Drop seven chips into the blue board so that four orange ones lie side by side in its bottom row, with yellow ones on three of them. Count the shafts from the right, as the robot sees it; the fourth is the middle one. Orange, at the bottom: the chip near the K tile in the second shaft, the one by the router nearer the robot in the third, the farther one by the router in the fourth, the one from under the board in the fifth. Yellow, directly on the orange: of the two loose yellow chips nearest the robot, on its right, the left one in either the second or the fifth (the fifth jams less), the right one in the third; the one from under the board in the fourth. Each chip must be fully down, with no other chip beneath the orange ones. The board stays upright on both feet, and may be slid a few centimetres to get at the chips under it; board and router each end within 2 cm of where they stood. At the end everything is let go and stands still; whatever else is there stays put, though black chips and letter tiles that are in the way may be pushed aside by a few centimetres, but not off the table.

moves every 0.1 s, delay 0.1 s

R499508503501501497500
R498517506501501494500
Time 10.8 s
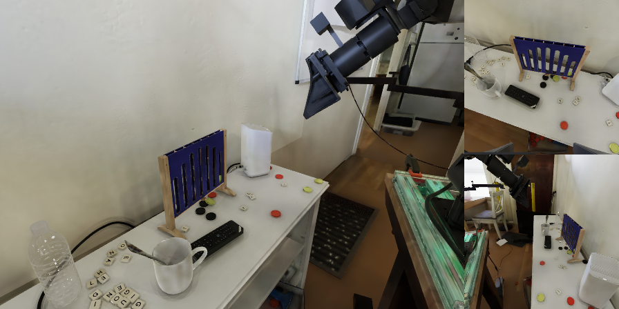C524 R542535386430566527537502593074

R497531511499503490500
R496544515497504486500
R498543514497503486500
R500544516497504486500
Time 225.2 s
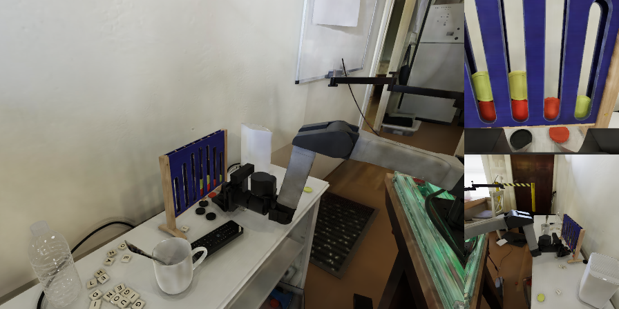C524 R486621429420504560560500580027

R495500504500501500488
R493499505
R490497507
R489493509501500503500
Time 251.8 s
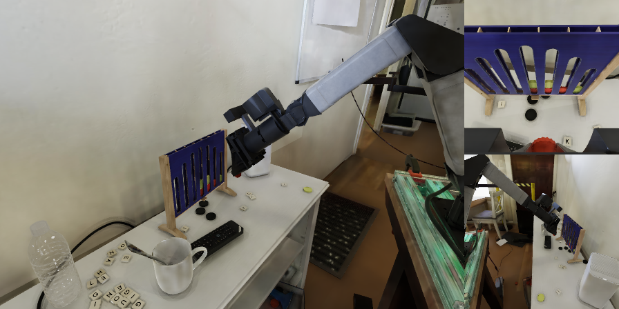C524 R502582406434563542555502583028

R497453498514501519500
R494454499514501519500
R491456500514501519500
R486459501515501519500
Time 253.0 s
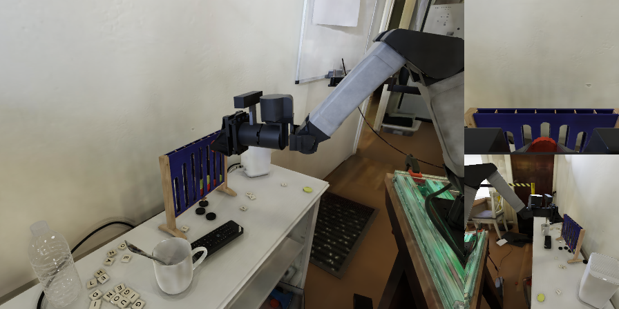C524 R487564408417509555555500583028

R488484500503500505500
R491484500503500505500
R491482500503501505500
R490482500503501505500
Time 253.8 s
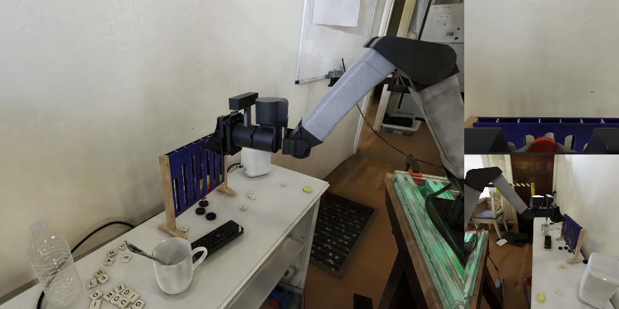C524 R484563409417504555555500583028

R496484499502500503500
R496485499502500503500
R497486499
R498489499
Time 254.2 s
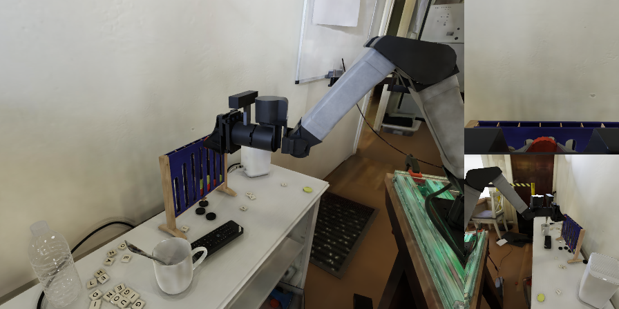C524 R483562409417503555555500583028

R499491500
R500492500
R500493500
R500494500
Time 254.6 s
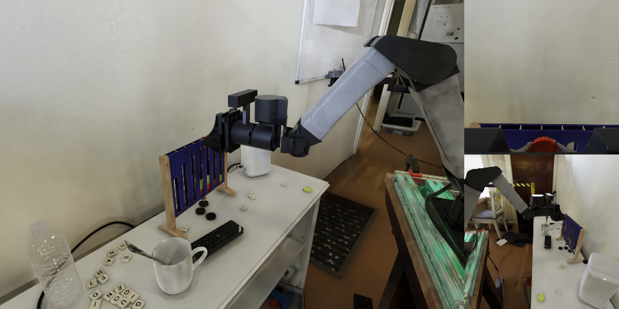C524 R482561408417502555555500583028

R500494500
R500494500
R500494500
R500495500
R500495500
R500495500
R500495500
R500496500
R500496500
hold
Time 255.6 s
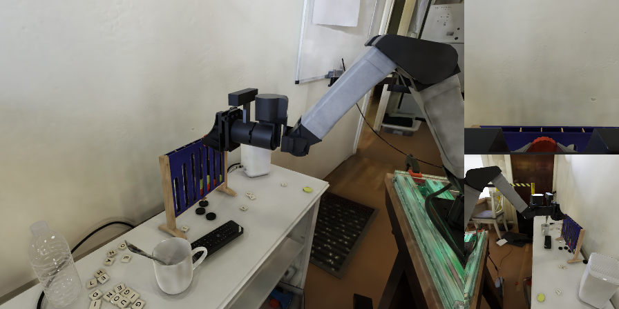C524 R482560408417501555555500583028

hold
hold
hold
R496499501
R491497502
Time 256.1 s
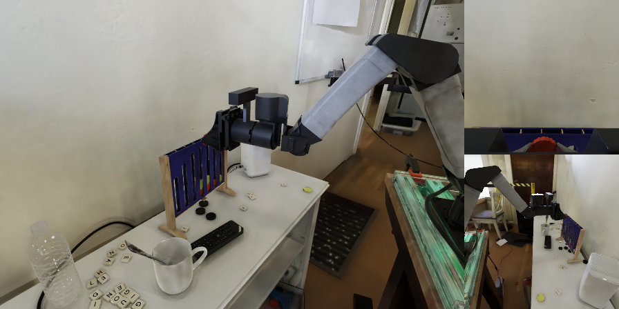C524 R482559408417501555555500583028

R485497503
R482502503
R487512502499500497500
R488524501498500495500
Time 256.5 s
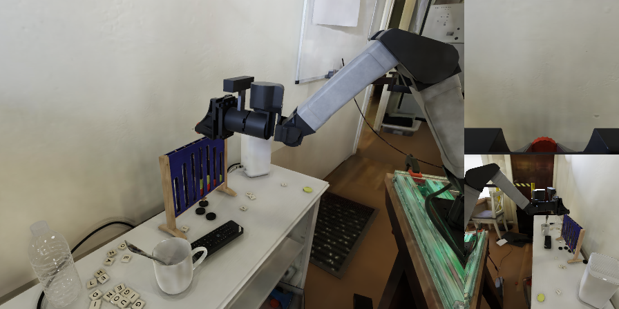C524 R478550410417495555555502583028

R488535501498500493500
R488538502498500493500
R491538501498500493500
R492536501498501493500
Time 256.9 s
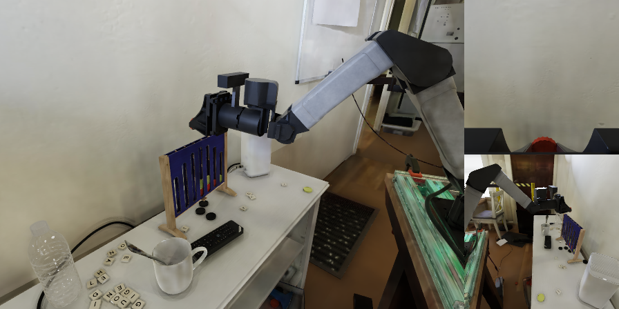C524 R474548410417494555555502583028

R491535501498501493500
R491535502498500493500
R493537502498500493500
R494537502498500493500
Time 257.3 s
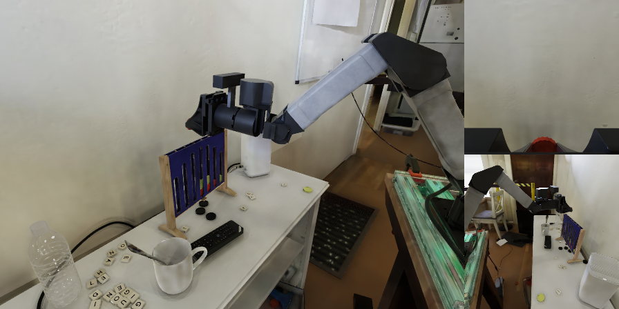C524 R472549410417494555555502583028

R495538502498500493500
R496537501498500493500
R497536501498500493500
R497536501498500493500
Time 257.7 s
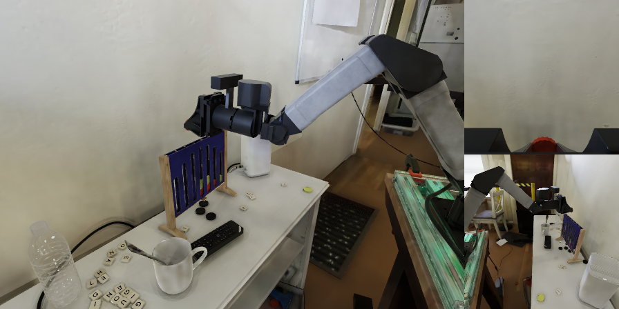C524 R471549410417494555555502583028

R497535501498500493500
R498536501498500493500
R499532500498500494500
R500520500499500496500
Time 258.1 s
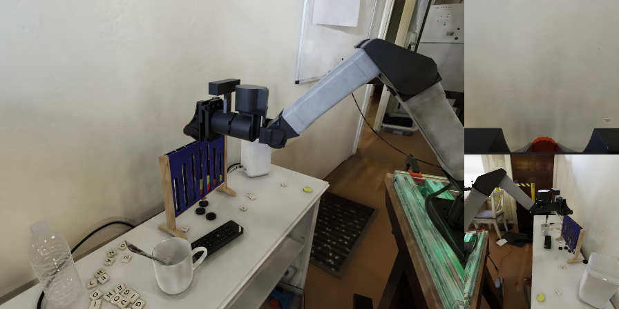C524 R470555411417498555555501583028

R501508500
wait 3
R501503500
R501505500
R501508500499500499500
R501510500
R501512500
R501513500499500498500
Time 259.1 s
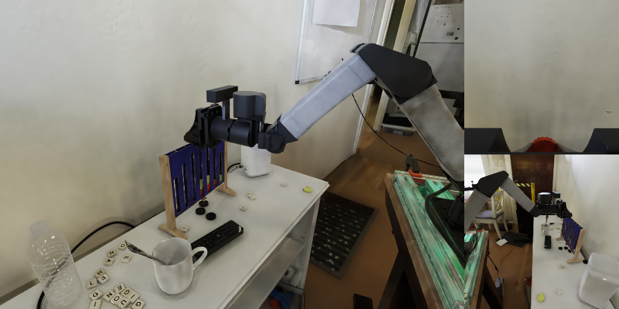C524 R470558411417500555555500583028

R501511500
R501509500
R501508500
R501508500
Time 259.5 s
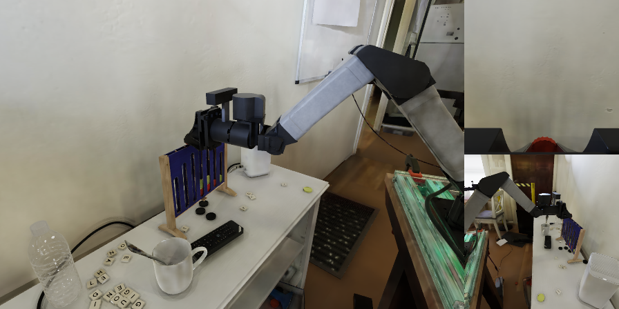C524 R470560411417501555555500583028

R501507500
R501507500
R501506500
R501505500
R501503500
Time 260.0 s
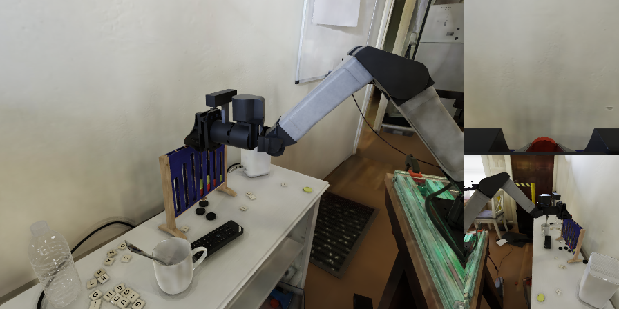C524 R470561411417502555555500583028

R501502500
hold
hold
hold
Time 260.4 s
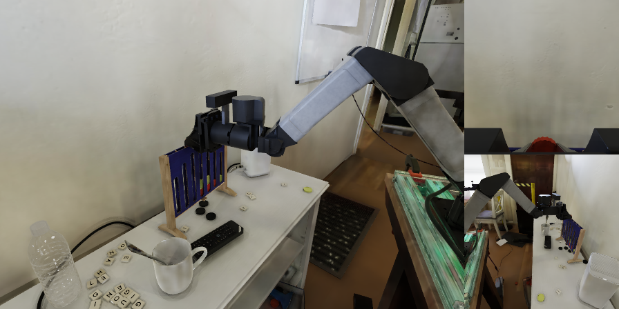C524 R470561411417502555555500583028

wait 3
R499499501
R499499501
R498499501
R498499501
R498499501
R498497501
R498496501
R498496501
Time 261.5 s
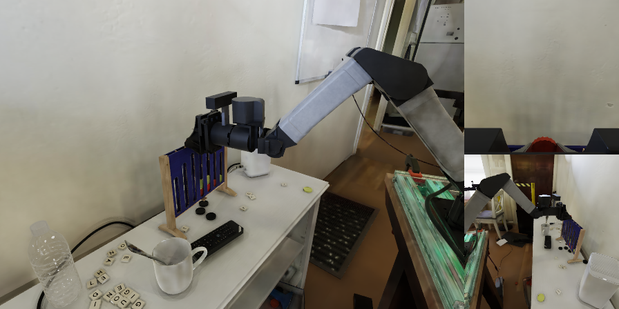C524 R470562411417502555555500583028

R498496501
R498496500
R498496500
R498496500
R498497501
R499498500
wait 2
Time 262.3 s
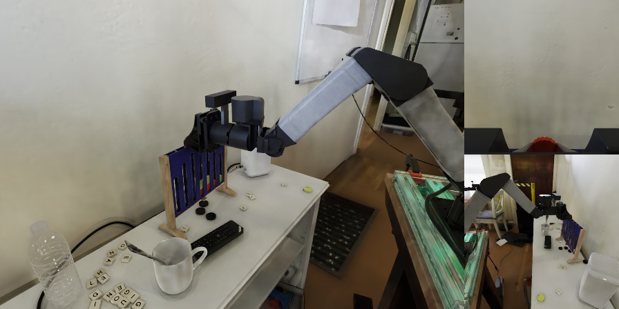C524 R470561411417502555555500583028

hold
R500500500500500500518
R500500500500500500518
R500500500500500500511
hold
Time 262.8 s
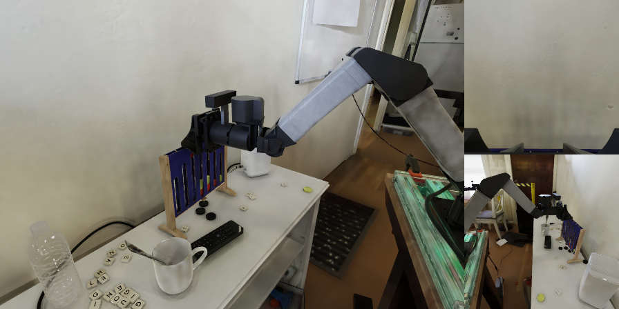C524 R470561411417502555555500583049

hold
hold
hold
R500497500
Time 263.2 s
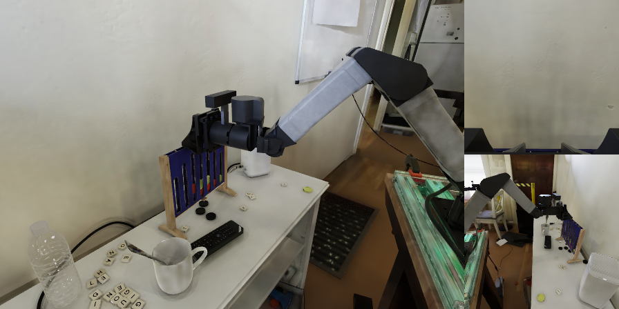C524 R470561411417502555555500583044

R500494500
R500488500
R500482500
R500475500
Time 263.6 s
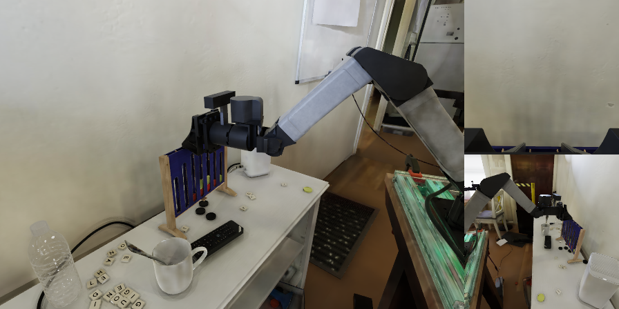C524 R470562411417504555555499583044

R501468500
R504463498501500504500
R507459496501500504500
R513457492501500505500
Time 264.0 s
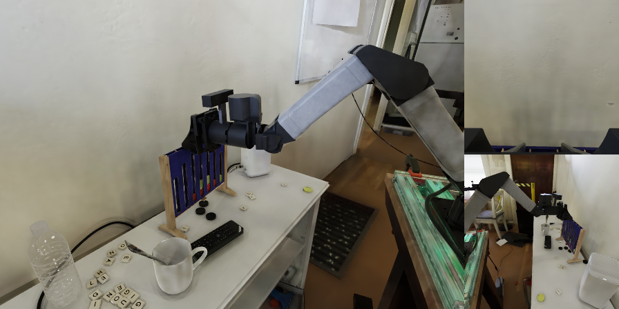C524 R470562411417507555555498583044

R518456489501500506500
R529468484501500504500
R535481479
R541493481498501499500
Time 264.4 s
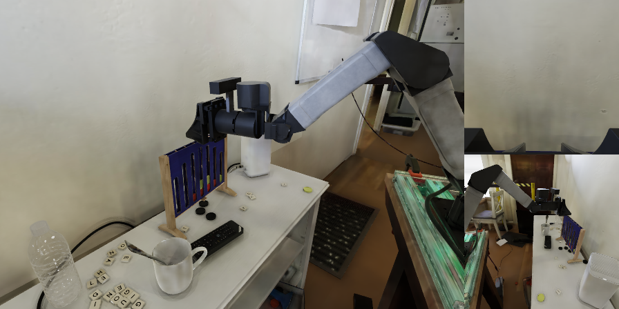C524 R473554409417504555555499583044

R544498485497501497500
R542495490497501498500
R542498497495501496500
R543503502493501493500
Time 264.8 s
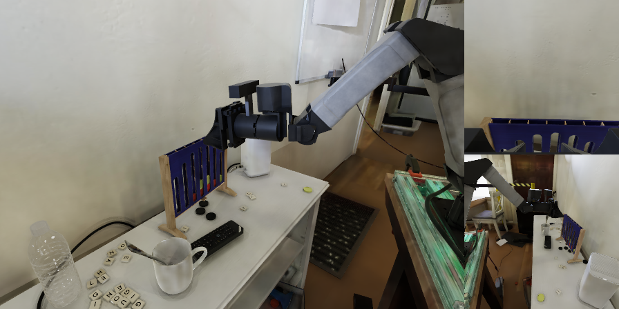C524 R487557403417511554555499584044

R542506505493501492500
R542508513492501492500
R540510516491500491500
R534509513492499492500
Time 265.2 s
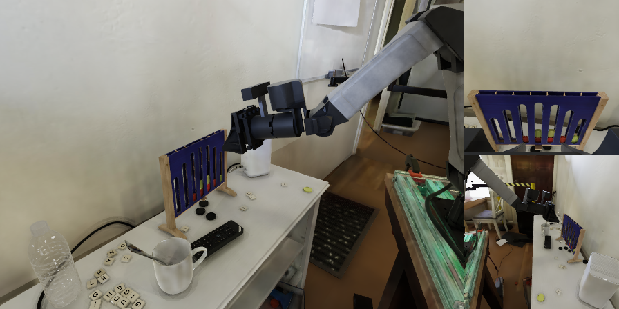C524 R498563405420525555556498583044

R532509513491498492500
R533511512491497491500
R530508511492498492500
R530508512492498492500
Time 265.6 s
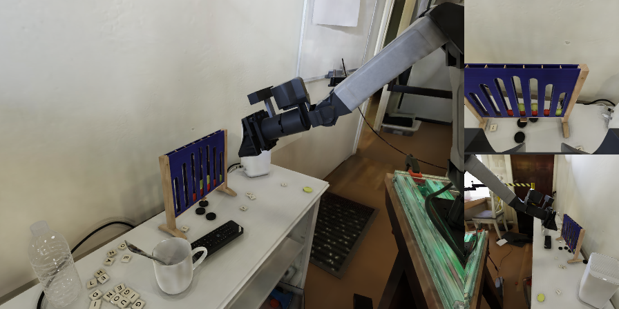C524 R508570411426543552557498582044

R530509512492497491500
R526504513493497493500
R524501516494497493500
R522500518494497493500
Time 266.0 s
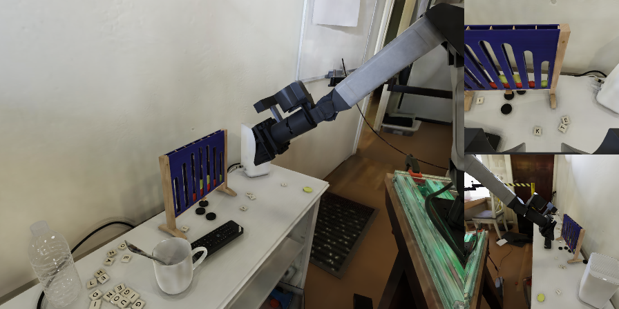C524 R520579415435560547558499581044

R519500517495496494500
R521507518495496493500
R524515518493496490500
R523518516493496489500
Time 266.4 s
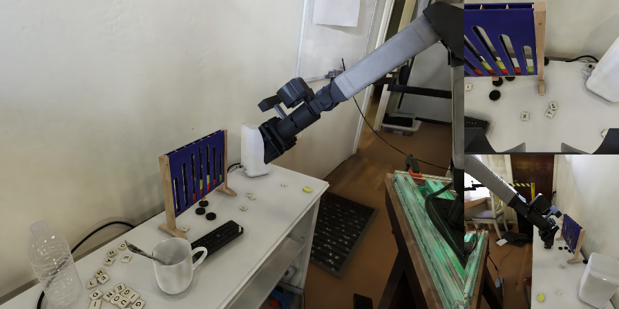C524 R528581421442570541558500581044

R524518517494497489500
R524517518494496490500
R522515518494496491500
R525517520494497490500
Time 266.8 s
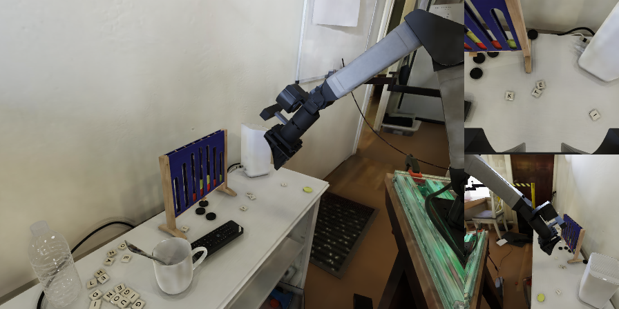C524 R539590427455584532558500581044

R526518520493497489500
R524517519494496490500
R525518520494496490500
R527519520493496489500
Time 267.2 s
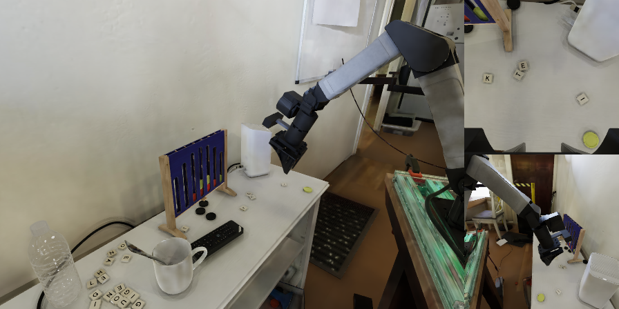C524 R548597432468592523558500581044

R524517520494497490500
R525519521494497490500
R527519521494497489500
R527518521495497489500
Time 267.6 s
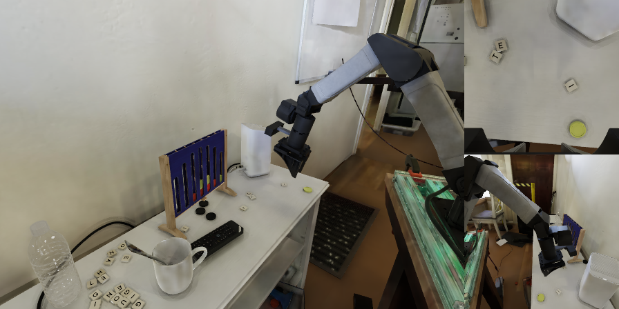C524 R557603437480597512557502582044

R525517519496498490500
R522514517497498491500
R519511516498498492500
R517508514499498493500
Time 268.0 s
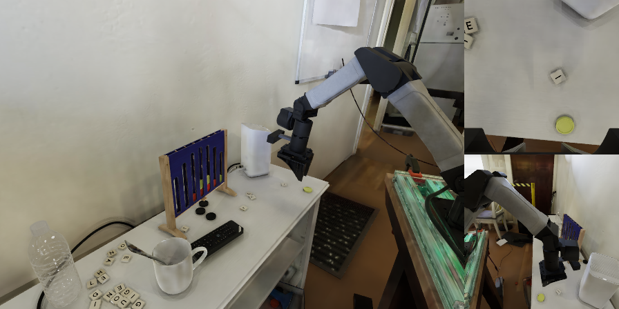C524 R563609441489599504557503582044

R513505510500498495500
R511504509500498496500
R511504508500498496500
R511505508500499496500
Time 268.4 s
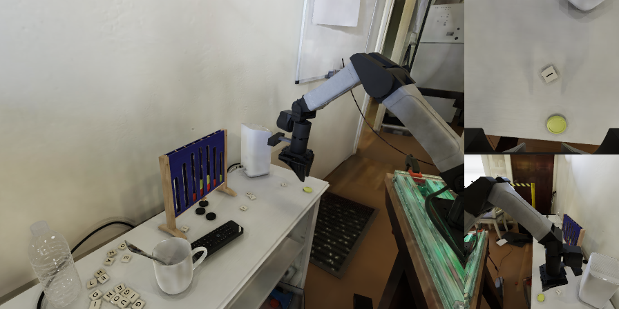C524 R566611444494600502556502583044

R513506508499499496500
R512505507500499496500
R511504507500499497500
R511503506500499496500
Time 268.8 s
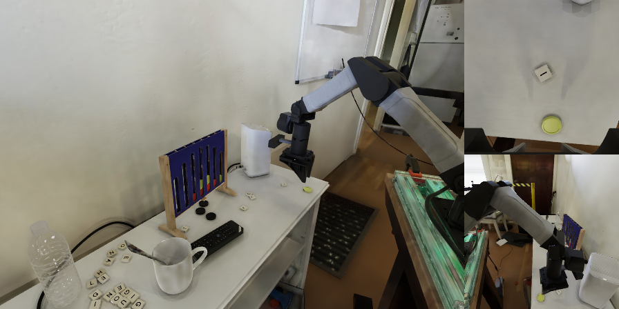C524 R568613445497600500556501583044

R509502506500499497500
R508502505
R507501504
R506500504
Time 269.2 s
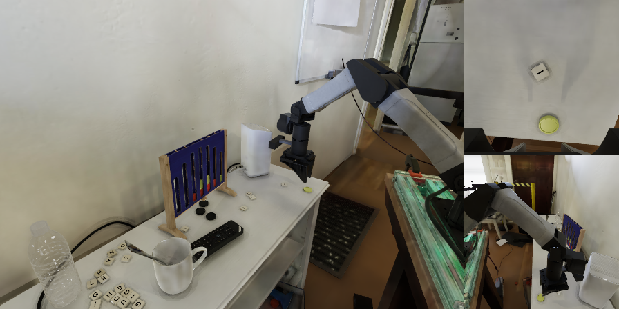C524 R569613446499600499556501583044

R506500504
R506501503
R506501502
R504501501
R502501500
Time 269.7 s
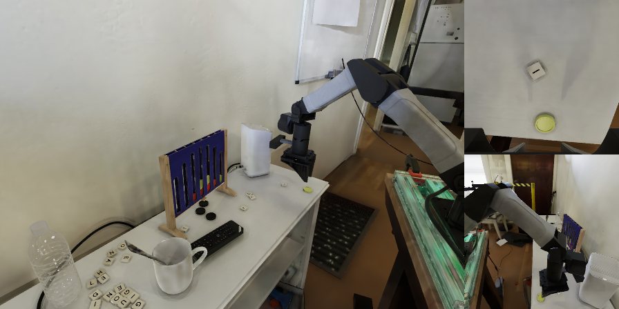C524 R570613447500600500556500583044

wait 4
R501508499
R501516499
R502522498
R503523497
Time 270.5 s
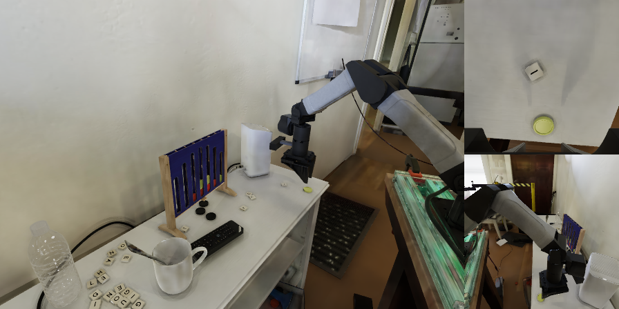C524 R570615447500600500555500583044

R504519496
R503515496
R502513497
R502512497
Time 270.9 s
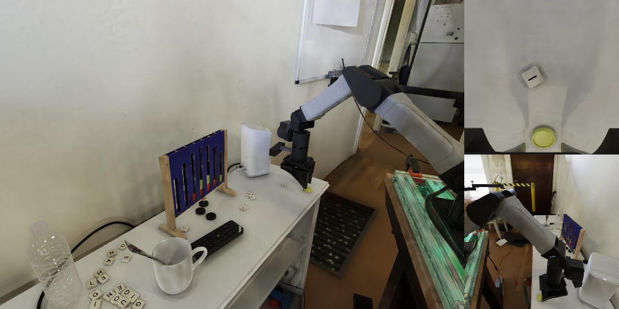C524 R570621447500600500555500583044

R502510496
R503510496
R503510496
R502511496
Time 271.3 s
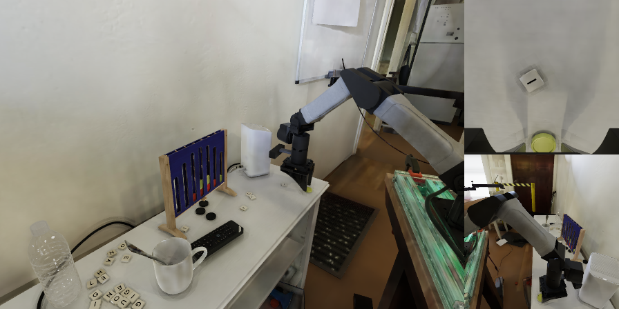C524 R570623447500600500555500583044

R503510496
R503508496
R502505497
R502504497
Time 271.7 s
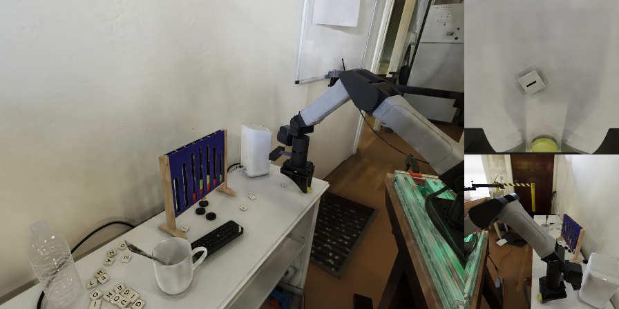C524 R570625447500600500555500583044

R502504497
R502504497
R502503497
R502503497
